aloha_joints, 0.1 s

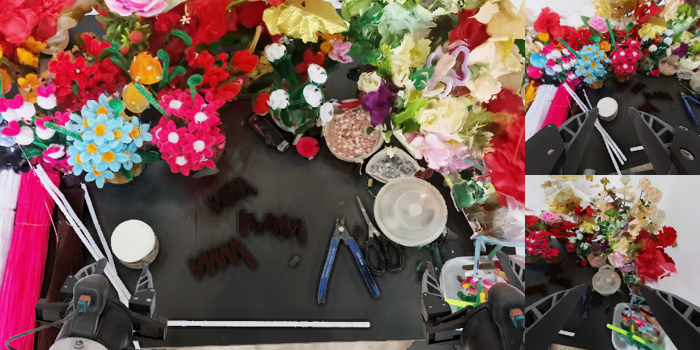R joints -137 -77 88 -109 5 3 -1, 265 -209 185, 83 9 -55, 13 -99 3, 82. L joints 129 -75 -86 -103 -8 12 -2, 282 201 145, 74 -16 -65, -19 -98 1, 48. Camera 100 34 1057, 31 -1 -95, -3 -100 0
[2.260, -1.312, -1.502, -1.795, -0.140, 0.205, -0.033, 0.58, -2.393, -1.352, 1.530, -1.897, 0.096, 0.047, -0.025, 1.00]

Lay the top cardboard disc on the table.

[2.032, -1.250, -1.456, -1.633, -0.141, 0.396, -0.129, 0.58, -2.393, -1.352, 1.530, -1.897, 0.096, 0.047, -0.025, 1.00]
